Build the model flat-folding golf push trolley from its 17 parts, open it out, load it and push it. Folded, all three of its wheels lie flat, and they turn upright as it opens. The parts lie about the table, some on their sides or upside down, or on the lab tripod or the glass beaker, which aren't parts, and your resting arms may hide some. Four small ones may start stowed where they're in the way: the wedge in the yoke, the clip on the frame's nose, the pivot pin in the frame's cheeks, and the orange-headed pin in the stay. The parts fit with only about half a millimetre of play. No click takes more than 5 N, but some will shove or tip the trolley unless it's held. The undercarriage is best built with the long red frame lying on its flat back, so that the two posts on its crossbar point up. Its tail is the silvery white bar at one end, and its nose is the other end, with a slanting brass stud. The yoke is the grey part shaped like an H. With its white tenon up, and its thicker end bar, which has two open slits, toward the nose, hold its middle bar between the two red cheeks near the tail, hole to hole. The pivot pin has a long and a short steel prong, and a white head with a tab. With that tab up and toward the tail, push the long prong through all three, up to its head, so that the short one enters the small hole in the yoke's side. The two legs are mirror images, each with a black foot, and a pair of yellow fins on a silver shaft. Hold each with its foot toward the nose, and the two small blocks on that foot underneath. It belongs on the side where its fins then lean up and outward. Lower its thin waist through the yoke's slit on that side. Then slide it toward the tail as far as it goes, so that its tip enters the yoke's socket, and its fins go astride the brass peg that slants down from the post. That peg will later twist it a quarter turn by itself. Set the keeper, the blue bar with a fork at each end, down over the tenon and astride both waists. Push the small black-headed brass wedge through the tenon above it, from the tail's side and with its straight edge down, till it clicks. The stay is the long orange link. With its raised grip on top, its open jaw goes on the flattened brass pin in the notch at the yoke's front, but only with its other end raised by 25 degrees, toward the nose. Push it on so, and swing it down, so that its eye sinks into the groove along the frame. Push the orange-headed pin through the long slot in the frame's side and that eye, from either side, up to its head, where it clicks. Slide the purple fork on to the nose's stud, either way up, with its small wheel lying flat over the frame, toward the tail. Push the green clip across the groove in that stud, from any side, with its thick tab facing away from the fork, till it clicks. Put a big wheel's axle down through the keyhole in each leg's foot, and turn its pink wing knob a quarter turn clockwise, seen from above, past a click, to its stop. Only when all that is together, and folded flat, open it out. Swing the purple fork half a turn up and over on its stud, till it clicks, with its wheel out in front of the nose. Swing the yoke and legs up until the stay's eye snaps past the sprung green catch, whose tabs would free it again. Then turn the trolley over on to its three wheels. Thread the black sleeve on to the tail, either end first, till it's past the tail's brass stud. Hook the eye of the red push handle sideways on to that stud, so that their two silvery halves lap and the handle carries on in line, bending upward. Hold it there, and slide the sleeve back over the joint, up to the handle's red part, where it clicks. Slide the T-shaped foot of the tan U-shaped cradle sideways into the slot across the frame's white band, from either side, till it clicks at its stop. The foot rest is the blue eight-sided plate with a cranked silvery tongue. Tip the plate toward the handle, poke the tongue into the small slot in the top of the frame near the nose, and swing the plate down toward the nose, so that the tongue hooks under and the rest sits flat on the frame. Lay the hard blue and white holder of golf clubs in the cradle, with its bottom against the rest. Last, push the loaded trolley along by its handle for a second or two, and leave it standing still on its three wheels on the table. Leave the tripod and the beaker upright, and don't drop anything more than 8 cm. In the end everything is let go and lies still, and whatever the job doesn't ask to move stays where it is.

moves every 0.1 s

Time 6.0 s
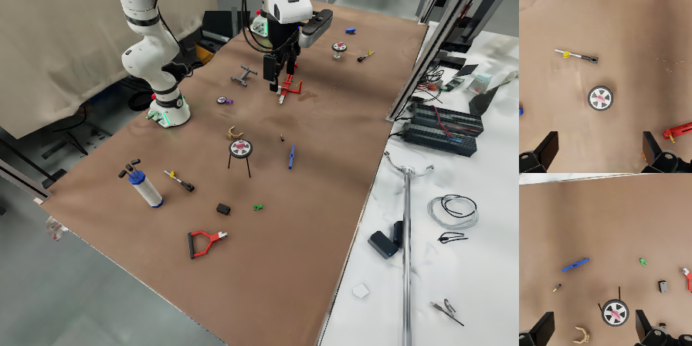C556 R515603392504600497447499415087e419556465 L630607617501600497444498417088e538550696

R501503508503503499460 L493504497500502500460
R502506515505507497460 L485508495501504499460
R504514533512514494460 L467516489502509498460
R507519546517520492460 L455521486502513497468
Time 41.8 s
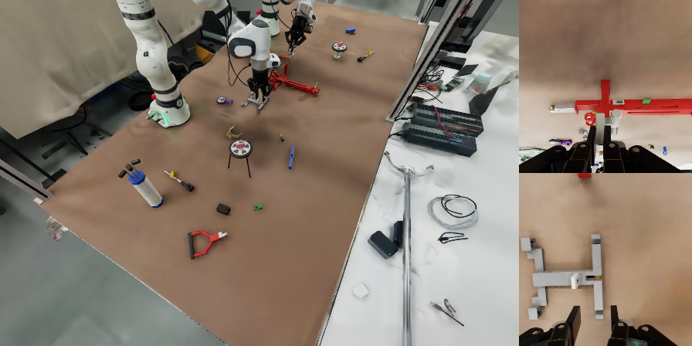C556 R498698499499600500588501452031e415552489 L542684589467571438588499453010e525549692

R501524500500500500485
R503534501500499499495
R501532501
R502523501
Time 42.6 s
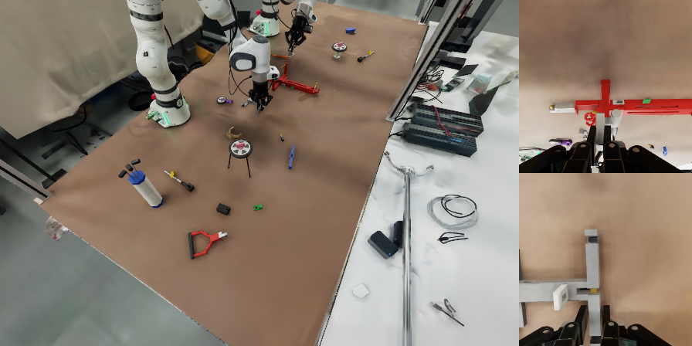C556 R498713499499600499588501453021e427557492 L542684589467571438588499453010e525549692

hold
hold
hold
hold
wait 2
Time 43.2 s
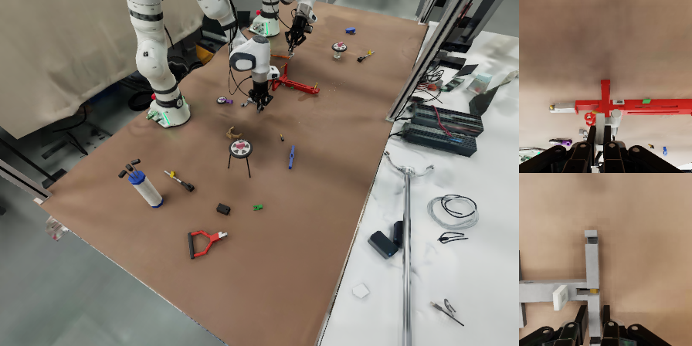C556 R499713499499600500588501453021e427557492 L542684589467571438588499453010e525549692

R500500501500500500478
R500500500500500500478
R500500500500500500482
R500500500500501500487
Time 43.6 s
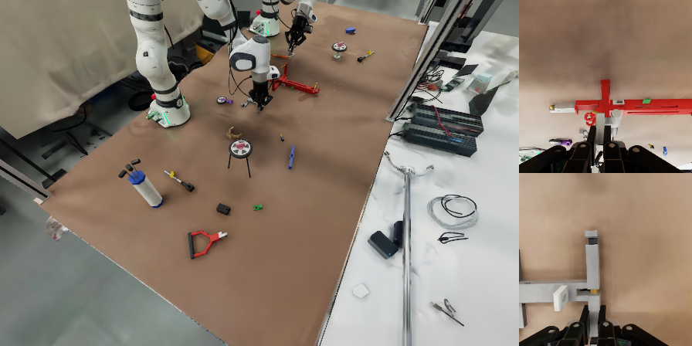C556 R499713499499600500588501453013e426556491 L542684589467571438588499453010e525549692

R500500500500500500487
R500500500500500500487
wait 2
R500492500 L493503499
R500485500 L486506497
R505469508 L469516492500501500490
R509459516 L457522488
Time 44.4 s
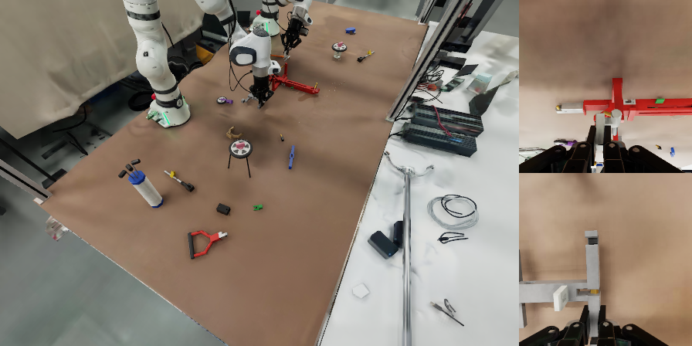C556 R501704501500600500588500453013e421554491 L533689587466571438587500451010e527550688

R519460532 L463531485
R524469540 L478533483
R530480546 L495522488
R531484545 L500510495
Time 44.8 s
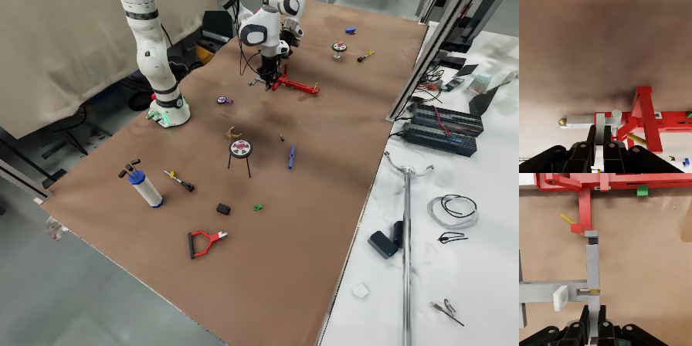C556 R511691519500600501588501453013e420554494 L524700581466571438588500452010e533556676

R532491546 L501498501
R532497547 L499498501
R533507548
R533511547
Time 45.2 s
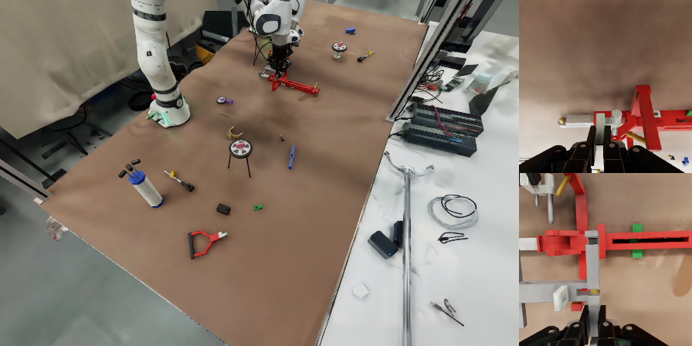C556 R524691540499600501588501453013e431560501 L524699581466571438587499452010e533556677

R525520534
R517526522
R507519507
R504507503
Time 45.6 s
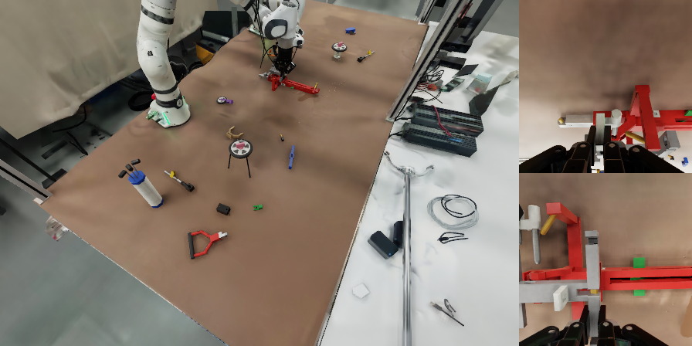C556 R530699548499600500588501453013e440568506 L524699581467571438588499452010e533556677

R500498499
hold
hold
hold
hold
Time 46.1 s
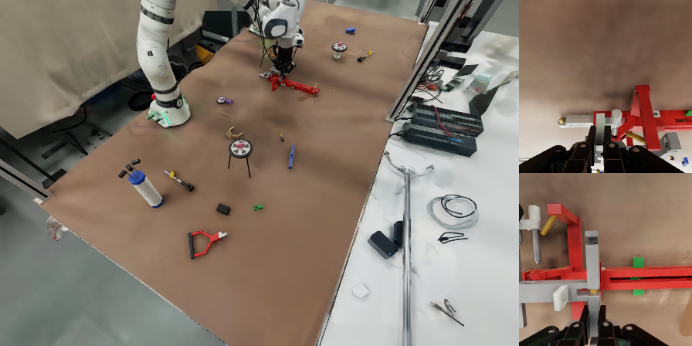C556 R530699548499600500588501453013e440568506 L524699581467571438588499452010e533556677

R500501499
R500503499
R500505500
R501507500
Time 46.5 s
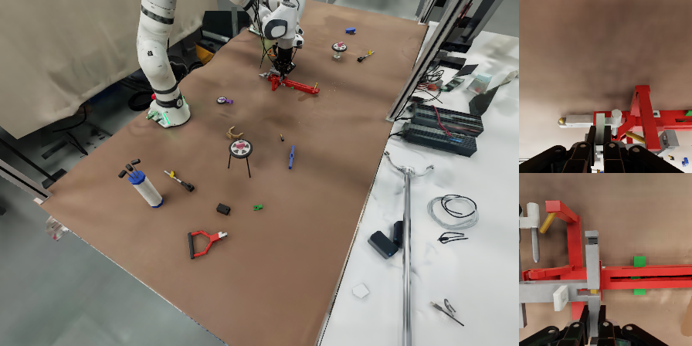C556 R530700548499600500588501453013e440568506 L524699582467571438588499452010e533556677

R502505500
R501506500
R501506500
R501508500
